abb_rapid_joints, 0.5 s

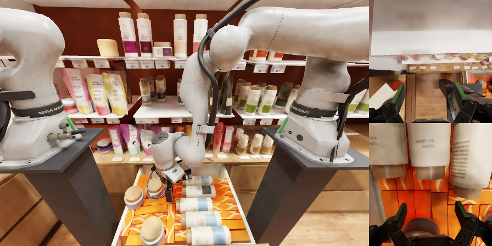R joints 71 83 14 -89 -50 159 -147, -4 45 229, 1 -10 -100, -100 -3 -1, 91. L joints 27 -86 32 -157 15 97 39, 137 683 956, 49 -1 -87, 1 -100 2, 91. Camera -427 -3 851, 89 -3 -46, -2 -100 1
T_ROB_R: MoveAbsJ [71.2,82.6,14.1,-89.1,-50.4,158.8,-146.9], vmax, fine, tool0;
T_ROB_R: g_MoveTo 90.8;
T_ROB_L: MoveAbsJ [26.7,-86.3,32.3,-157.0,15.2,97.0,38.6], vmax, fine, tool0;
T_ROB_L: g_MoveTo 90.7;

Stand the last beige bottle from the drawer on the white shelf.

T_ROB_R: MoveAbsJ [72.4,80.3,9.9,-96.7,-55.6,165.8,-139.4], vmax, fine, tool0;
T_ROB_R: g_MoveTo 90.7;
T_ROB_L: g_MoveTo 90.8;
